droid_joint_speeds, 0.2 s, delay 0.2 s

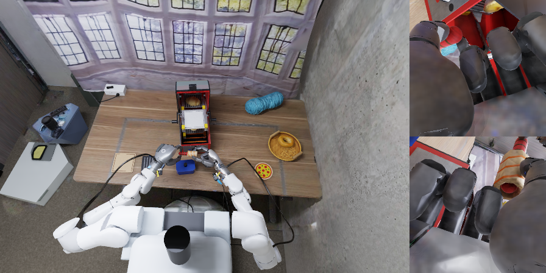R joints -78 -25 -14 -114 12 6 15, 423 9 182, 2 100 -1, -94 2 34, 28, tips -44 -146 235, -43 -185 237, -15 -137 142, 7 -135 145, 23 -142 130. L joints 82 61 17 -143 41 23 5, 423 81 185, 39 -42 -82, 90 0 43, 13, tips -34 153 227, -34 178 229, -12 139 145, 10 140 147, 28 145 133. Camera -161 -49 1350, 52 0 -86, 4 -100 2

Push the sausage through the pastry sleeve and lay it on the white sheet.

[0.00, 0.00, 0.00, 0.00, 0.00, 0.00, 0.00, 1.00, 0.000, 0.000, 0.000, 0.000, 0.000, 0.000, 0.000, 0.000, 0.000, 0.000, 0.000, 0.000, 0.000, 0.000, 0.000, -0.11, -0.07, 0.14, -0.01, 0.10, 0.05, -0.07, 1.00, 0.000, 0.000, 0.000, 0.000, 0.000, 0.000, 0.000, 0.000, 0.000, 0.000, 0.000, 0.000, 0.000, 0.000, 0.000]
